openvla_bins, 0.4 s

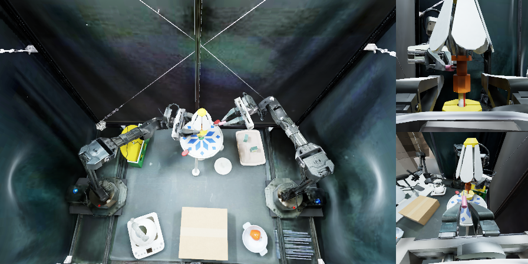R 120 -43 1006, -92 38 5, -33 -85 42, 12. L 6 -28 1011, 93 5 -36, -21 88 -43, 52. Camera 1250, 1 -43 -90

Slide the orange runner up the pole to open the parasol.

128 119 126 130 133 125 0 130 128 127 128 128 128 196
